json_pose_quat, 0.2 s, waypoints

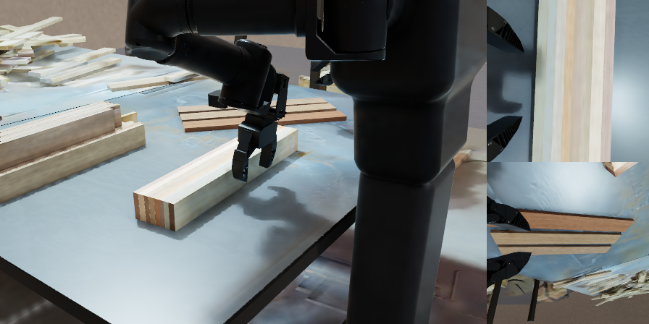R 400 -436 166, 78 -19 -60, 49 -42 77, 35. L 303 37 32, 10 1 -99, 6 -100 -1, 94. Camera -306 910 533, 54 -74 -39, -81 -59 0
{"right": {"position": [0.400, -0.436, 0.166], "rotation": [0.307, 0.777, 0.441, 0.328], "gripper": 0.035}, "left": {"position": [0.303, 0.037, 0.032], "rotation": [0.004, -0.998, -0.032, -0.050], "gripper": 0.094}}

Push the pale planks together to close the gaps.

{"right": {"position": [0.400, -0.434, 0.176], "rotation": [0.306, 0.776, 0.443, 0.328], "gripper": 0.036}, "left": {"position": [0.298, 0.038, 0.045], "rotation": [0.003, -0.998, -0.031, -0.049]}}
